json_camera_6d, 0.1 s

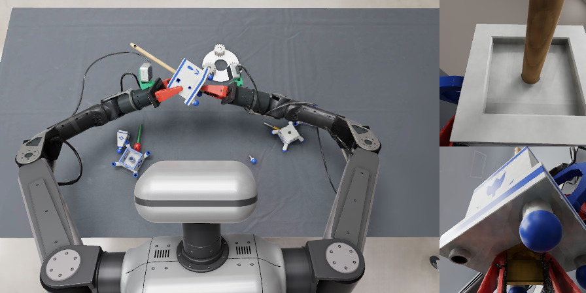R -44 -160 975, -95 -18 -24, -25 2 97, 24. L -109 -175 974, 92 -26 -29, -12 54 -84, 70. Camera 1142, 1 -31 -95
{"right": {"position": [-0.044, -0.160, 0.975], "rotation": [0.173, -0.983, 0.063, -0.248, 0.018, 0.968], "gripper": 0.024}, "left": {"position": [-0.109, -0.175, 0.974], "rotation": [-0.375, -0.803, -0.464, -0.117, 0.537, -0.835], "gripper": 0.070}}

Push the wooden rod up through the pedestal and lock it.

{"right": {"position": [-0.044, -0.159, 0.979], "rotation": [0.125, -0.968, 0.217, -0.332, 0.166, 0.928], "gripper": 0.000}, "left": {"position": [-0.109, -0.175, 0.974], "rotation": [-0.375, -0.803, -0.464, -0.117, 0.537, -0.836], "gripper": 0.028}}
